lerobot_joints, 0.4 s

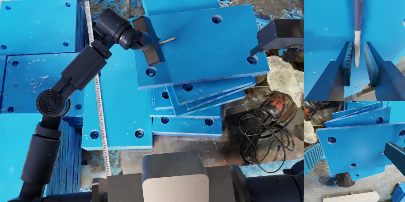R joints 55 71 145 64 142 -91 35, 377 -309 585, 16 15 -97, 0 99 15, 79. L joints -14 109 7 -28 79 -66 30, 569 -26 345, 42 -31 -85, 90 28 34, 15. Camera 45 33 1269, 30 -1 -95, -8 -100 -1
{"right_j1.pos": 55.0, "right_j2.pos": 70.6, "right_j3.pos": 144.8, "right_j4.pos": 63.5, "right_j5.pos": 141.8, "right_j6.pos": -91.5, "right_j7.pos": 34.6, "right_grip.pos": 86, "left_j1.pos": -14.5, "left_j2.pos": 108.9, "left_j3.pos": 6.8, "left_j4.pos": -27.6, "left_j5.pos": 79.1, "left_j6.pos": -65.8, "left_j7.pos": 29.9, "left_grip.pos": 17}

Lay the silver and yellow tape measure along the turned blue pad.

{"right_j1.pos": 55.0, "right_j2.pos": 70.6, "right_j3.pos": 144.8, "right_j4.pos": 63.5, "right_j5.pos": 141.8, "right_j6.pos": -91.5, "right_j7.pos": 34.6, "right_grip.pos": 87, "left_j1.pos": -15.1, "left_j2.pos": 109.3, "left_j3.pos": 6.6, "left_j4.pos": -26.6, "left_j5.pos": 78.6, "left_j6.pos": -66.5, "left_j7.pos": 30.5, "left_grip.pos": 24}
